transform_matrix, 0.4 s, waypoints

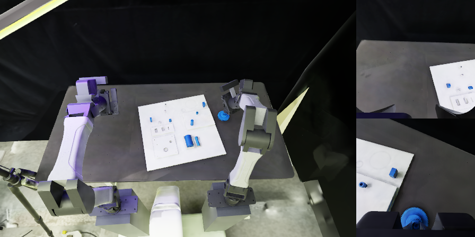R 419 -303 51, 56 31 -77, 46 -89 -2, 12. L 337 248 234, 75 -1 -66, -1 -100 0, 73. Camera -196 -26 926, 56 -2 -83, -6 -100 -2
right matrix: 0.688 0.459 0.562 0.419 0.340 -0.888 0.309 -0.303 0.641 -0.021 -0.767 0.051; gripper: 0.012
left matrix: 0.662 -0.009 0.750 0.337 -0.004 -1.000 -0.009 0.248 0.750 0.003 -0.662 0.234; gripper: 0.073

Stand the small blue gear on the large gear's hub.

right matrix: 0.656 0.478 0.585 0.420 0.355 -0.878 0.320 -0.301 0.666 -0.003 -0.746 0.061; gripper: 0.000
left matrix: 0.663 -0.009 0.749 0.337 -0.003 -1.000 -0.009 0.248 0.749 0.003 -0.663 0.234
